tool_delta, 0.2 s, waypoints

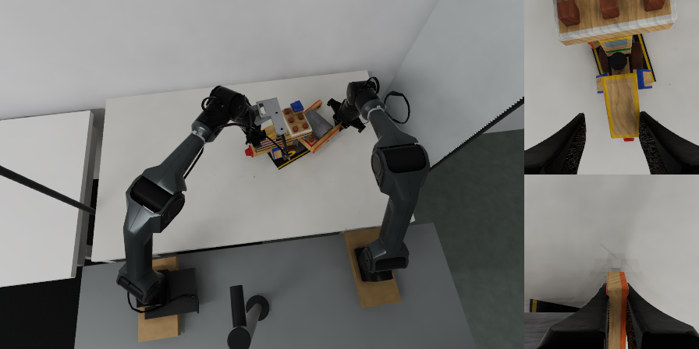R 252 872 523, -3 100 2, 68 4 -73, 15. L -25 743 435, 28 94 21, 27 13 -95, 53. Camera 908, -2 93 37, 100 2 0

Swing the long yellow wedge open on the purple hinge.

R500500500500500500485 L528504481494515488499
